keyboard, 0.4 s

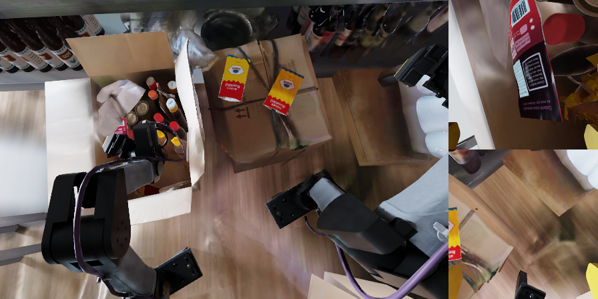R 379 386 201, 26 89 38, 81 1 -58, 93. L -336 716 168, -75 58 31, 55 81 -20, 90. Camera 1026, -1 97 23, 100 1 0

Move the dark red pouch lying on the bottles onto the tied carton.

L> a20 f12 w10
